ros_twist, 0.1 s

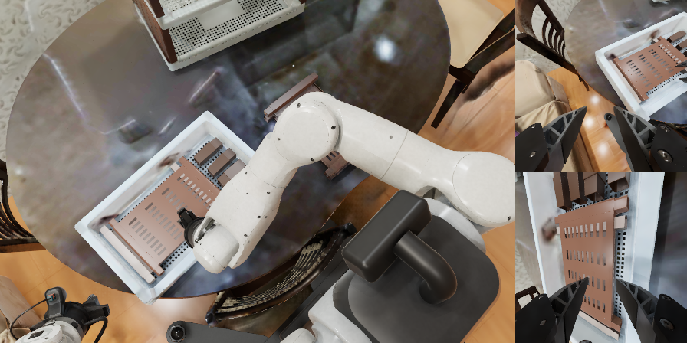R 402 135 76, 53 2 -85, -85 -2 -53, 43. L 413 416 176, 45 -24 -86, -47 -88 0, 43. Camera 72 218 1209, 27 -26 -93, -70 -72 0

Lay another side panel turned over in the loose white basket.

right_twist: {linear: {x: -0.003, y: -0.001, z: 0.059}, angular: {x: 0.00, y: 0.00, z: 0.00}}
right_gripper: {position: 0.044}
left_twist: {linear: {x: 0.000, y: 0.000, z: 0.000}, angular: {x: 0.00, y: 0.00, z: 0.00}}
left_gripper: {position: 0.044}
